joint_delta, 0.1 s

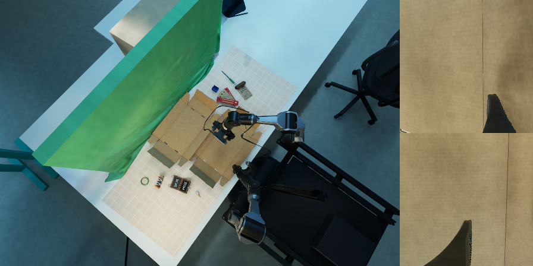R joints 33 118 -100 11 67 -62, 364 -17 113, 5 24 -97, 100 1 5, 79. L joints -78 87 -26 68 28 -41, 157 69 32, 49 -23 -84, -86 0 -50, 33. Camera 319 238 1218, 13 -16 -98, -78 -63 0

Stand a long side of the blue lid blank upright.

R500500500500500500499 L508499503505492495486
